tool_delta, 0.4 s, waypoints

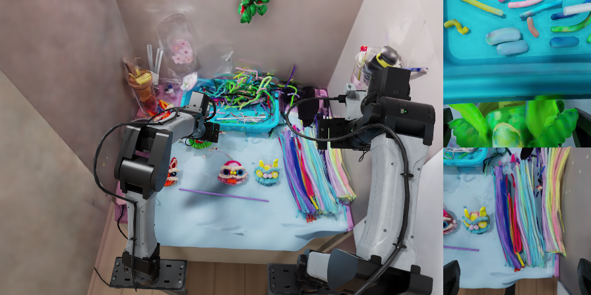R 278 546 372, 0 89 46, 100 1 -3, 97. L -87 827 586, 5 90 44, 99 1 -13, 98. Camera 860, -1 84 54, 100 1 0

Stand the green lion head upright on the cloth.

R500500500500500500501 L495500506500500500495
